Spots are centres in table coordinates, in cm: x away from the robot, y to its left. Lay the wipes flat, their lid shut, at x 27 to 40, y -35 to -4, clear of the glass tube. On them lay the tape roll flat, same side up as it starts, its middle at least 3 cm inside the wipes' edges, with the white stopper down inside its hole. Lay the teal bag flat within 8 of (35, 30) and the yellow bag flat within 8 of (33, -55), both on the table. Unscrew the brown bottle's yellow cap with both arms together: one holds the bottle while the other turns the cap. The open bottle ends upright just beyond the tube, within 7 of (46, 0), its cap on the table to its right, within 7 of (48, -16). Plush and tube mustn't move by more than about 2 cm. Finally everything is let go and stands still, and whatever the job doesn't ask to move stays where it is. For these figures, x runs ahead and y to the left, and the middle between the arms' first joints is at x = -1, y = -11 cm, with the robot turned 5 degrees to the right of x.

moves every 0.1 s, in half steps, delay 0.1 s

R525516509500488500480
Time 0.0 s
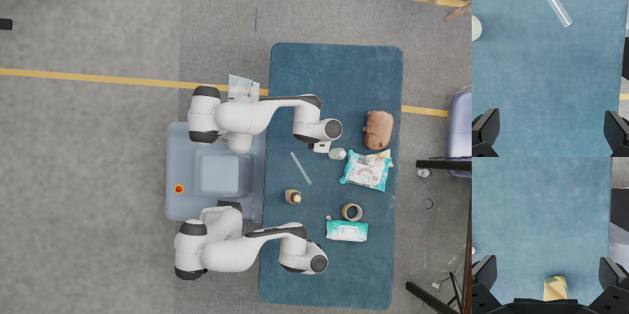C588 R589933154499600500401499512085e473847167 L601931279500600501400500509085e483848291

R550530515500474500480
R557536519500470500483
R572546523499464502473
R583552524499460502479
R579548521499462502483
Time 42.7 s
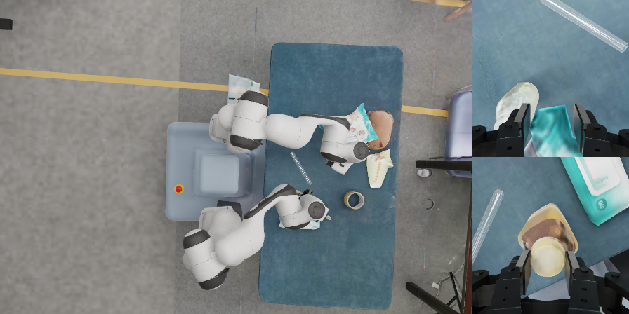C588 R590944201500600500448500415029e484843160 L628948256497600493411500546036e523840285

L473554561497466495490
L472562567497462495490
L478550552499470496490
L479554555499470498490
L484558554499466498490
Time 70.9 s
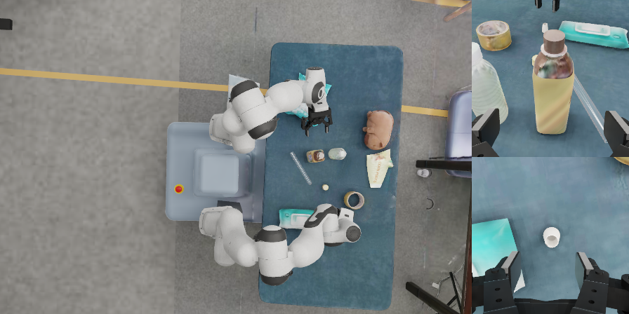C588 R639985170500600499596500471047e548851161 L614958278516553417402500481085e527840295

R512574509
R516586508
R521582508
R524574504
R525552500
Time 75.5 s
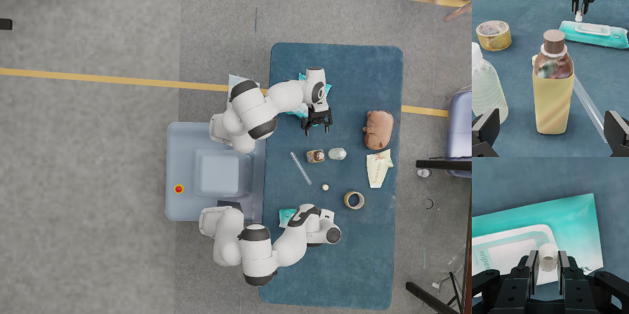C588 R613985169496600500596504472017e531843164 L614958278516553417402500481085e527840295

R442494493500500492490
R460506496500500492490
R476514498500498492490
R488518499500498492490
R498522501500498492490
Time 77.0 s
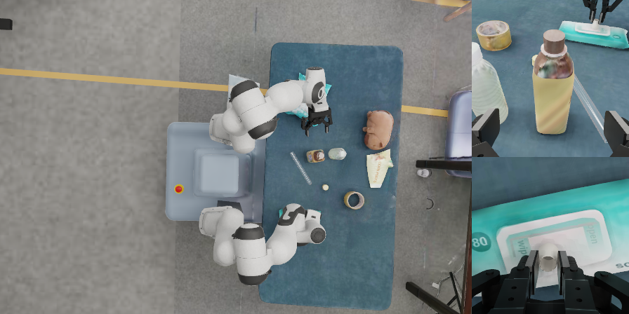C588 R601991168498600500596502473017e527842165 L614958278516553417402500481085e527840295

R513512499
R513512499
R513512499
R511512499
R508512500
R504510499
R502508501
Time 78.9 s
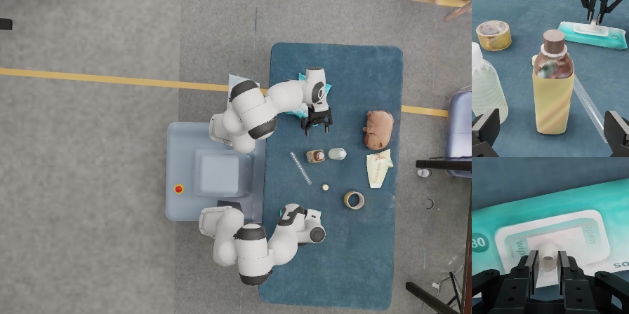C588 R602992168500600500596500472022e528842164 L614958278516553417402500481085e527840295

R502502501500500500511
R502496499
R504492499
R512454501
R520418503
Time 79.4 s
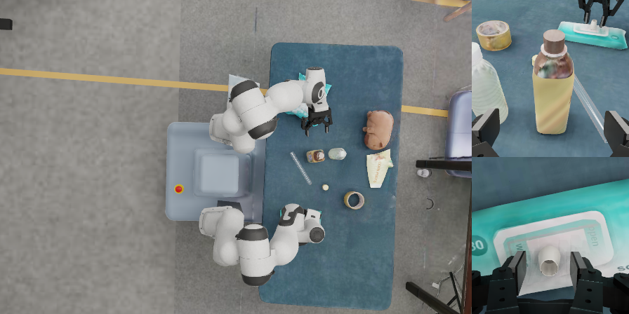C588 R602993168500600500596500472038e529843164 L614958278516553417402500481085e527840295

R544412512
R565416521
R575430530
R581454538
R586472542500500506500
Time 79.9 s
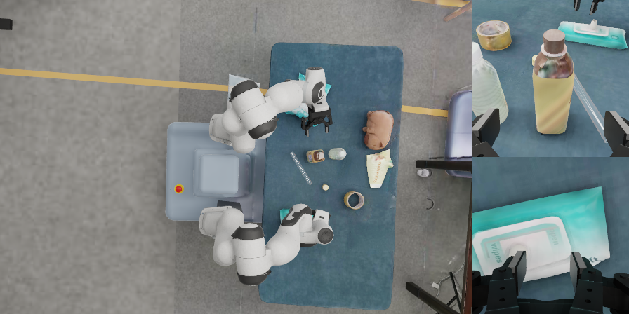C588 R613983169503600500596497472038e527842165 L614958278516553417402500481085e527840295

R590486543500500508500
R594496542502500509500
R598498543502498509500
R599498541500498508500
R601496541500498508500
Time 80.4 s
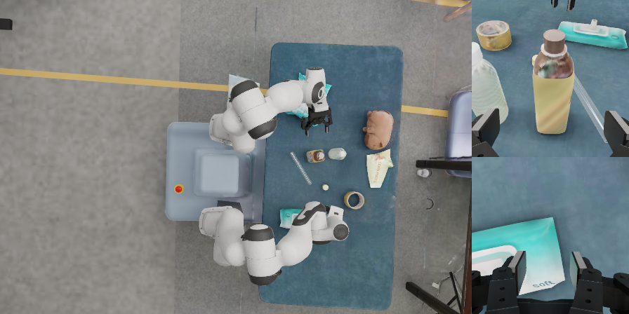C588 R631982174503600500596497472038e538846163 L614958278516553417402500481085e527840295

R601494541498500506500
R601492541498500506500
R599492539498500506500
R601490539498498506500
R600490537498498506500
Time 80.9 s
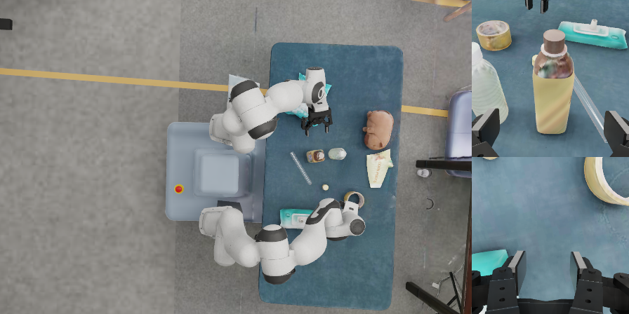C588 R647982180503600501596498471038e550852162 L614958278516553417402500481085e527840295

R602488535498498508500
R602488535496500507500
R604488536497500505500
R602488537497500505500
R592486535497498505500
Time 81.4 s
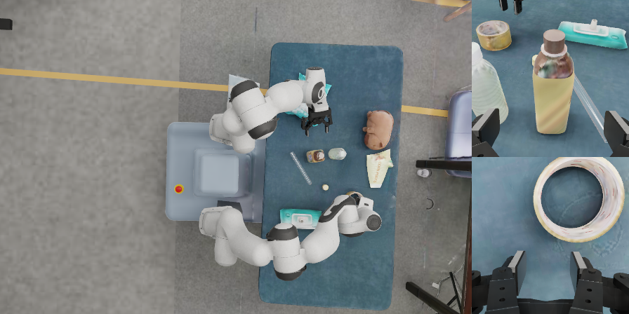C588 R666983185502600501596498471038e563862162 L614958278516553417402500481085e527840295

R581486532497498505500
R568482526
R546480521
R539478519
R531476516
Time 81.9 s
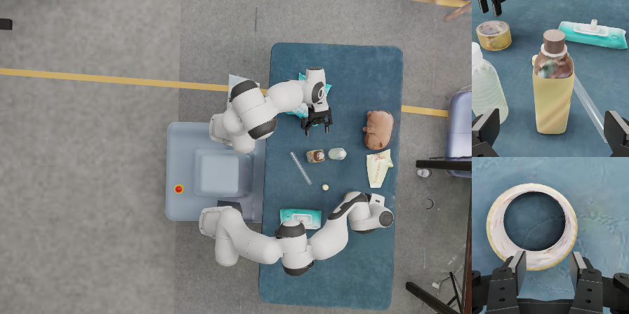C588 R677985188502600502596499471038e571870163 L614958278516553417402500481085e527840295

R528474518
R526474517
R524474519
R522474518
R520474518
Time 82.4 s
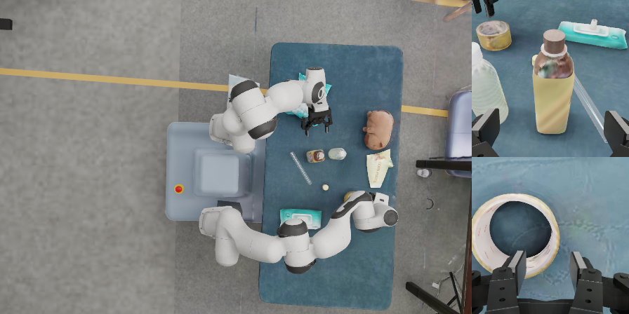C588 R681985189502600502596499471038e573874164 L614958278516553417402500481085e527840295

R516474517
R511472513
R505472512
R501470511
R499470510
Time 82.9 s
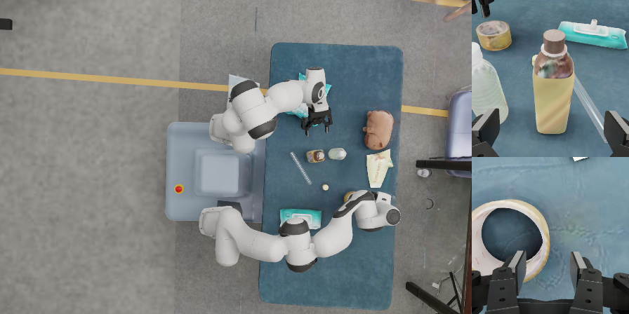C588 R684985190502600502596499471038e575876165 L614958278516553417402500481085e527840295

R499470512
R499470512
R499474512
R496478507
R495482505
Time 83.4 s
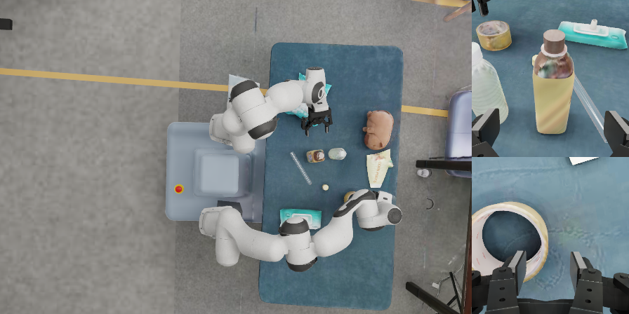C588 R684984191501600501596499472038e575877165 L614958278516553417402500481085e527840295

R495482505
R495482505
R494482507
R494482507
R494482507
R497484505
R497486503
R496490499
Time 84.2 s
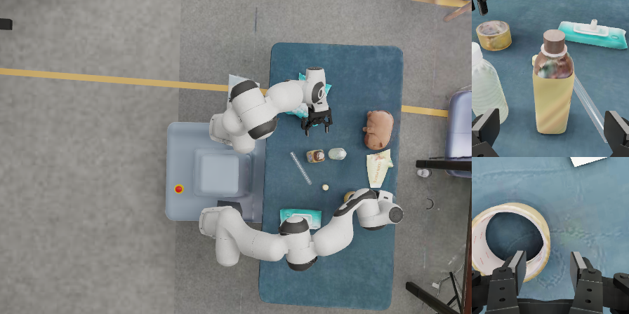C588 R684982191500600500596500472038e575877166 L614958278516553417402500481085e527840295

R497494497
R495496497
R495496497
R495496497
R494496498
R496496499
R496496499
R496496499
R496494499
R496494499
R496522501
R495550503
R495568503
R497580505
R503576505
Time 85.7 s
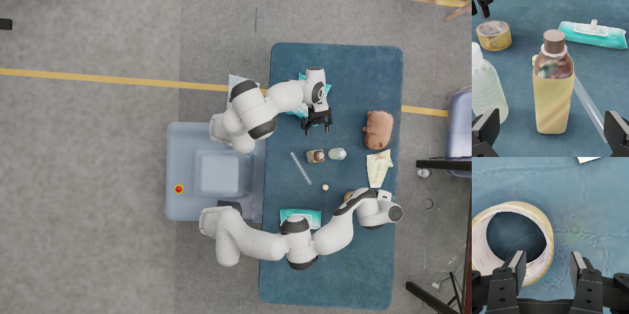C588 R683987191498600499596502472038e576878166 L614958278516553417402500481085e527840295

R507566504
R509542504
R510522503502500494500
R512508503502500494490
R512502503502500494490
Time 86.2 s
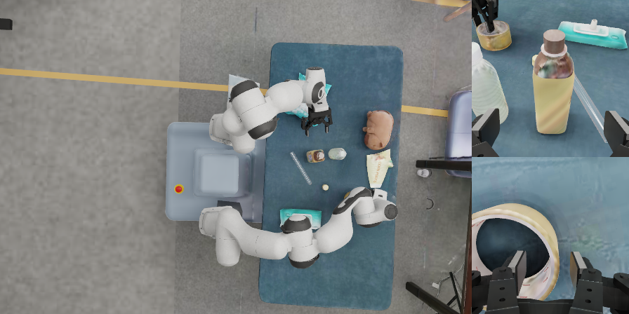C588 R682996191497600499596502472035e579882167 L614958278516553417402500481085e527840295

R511502505502500494482
R511502505502500494489
R511502505502500494484
R512502503502500494492
R510502503502500494486
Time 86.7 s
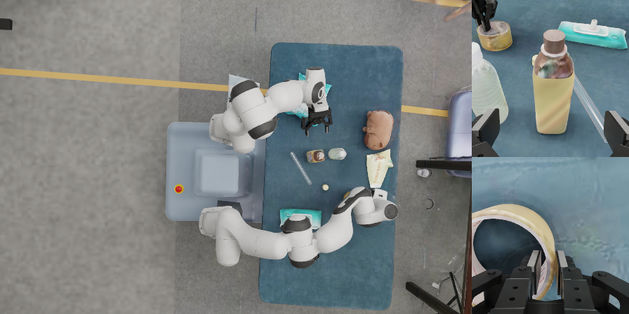C588 R682996191498600499596502472010e579882167 L614958278516553417402500481085e527840295

R508502502503500495490
R504492501503500497490
R502480501502500499490
R500460500
R499440502
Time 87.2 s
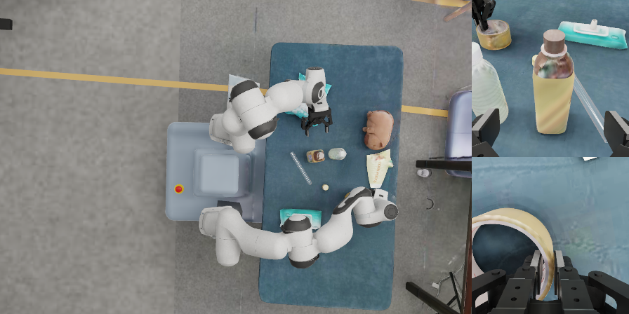C588 R684995192500600499596500472010e578882167 L614958278516553417402500481085e527840295

R496418501
R489402501
R483422502
R481446503
R479474503503500505490
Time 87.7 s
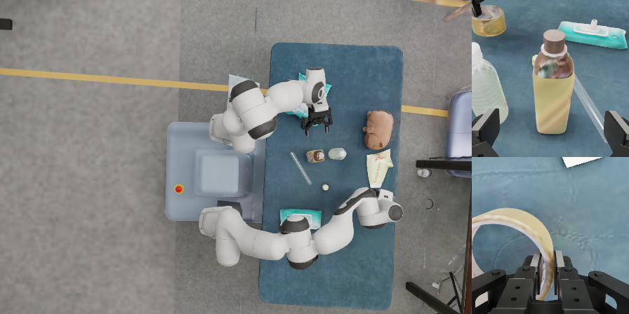C588 R686983191502600498596497472010e576878167 L614958278516553417402500481085e527840295

R479492503505500505490
R479498503505500505490
R479496503505500505490
R479496503505500505490
R479496503505500505490
R479496503505500505490
R479496503505500505490
R481496503505500505490
R483492502
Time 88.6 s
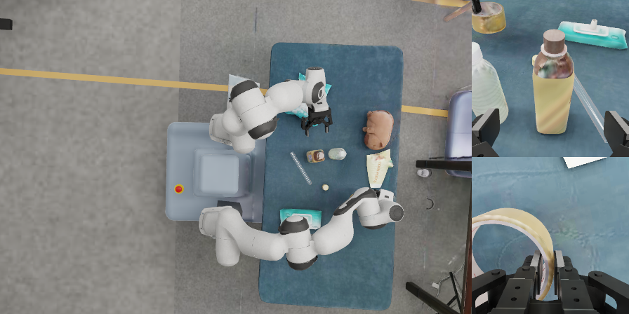C588 R685982192501600499596498472010e575877167 L614958278516553417402500481085e527840295

R489492501
R492492500
R494492500
R494494500
R494494500
R494494500
R494494500
R494494500
R494494498
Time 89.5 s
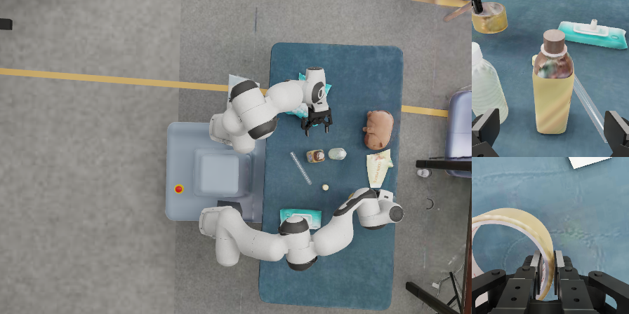C588 R684982192500600500596500472010e575876166 L614958278516553417402500481085e527840295

R496496499
hold
hold
hold
hold
R473494491 L525490492504502499500
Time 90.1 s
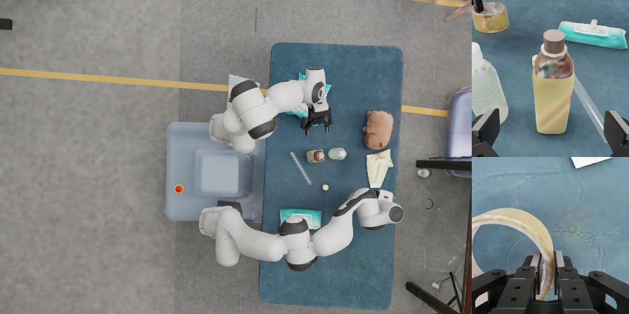C588 R683981192500600500596500472010e574875166 L614958278516553417402500481085e527840295

R445488479 L550482484508504500500
R427482472 L570474477511504499500
R414476467 L586466471514504502500
R407474467 L595466469514504504500
R403476466 L597466468514504504500
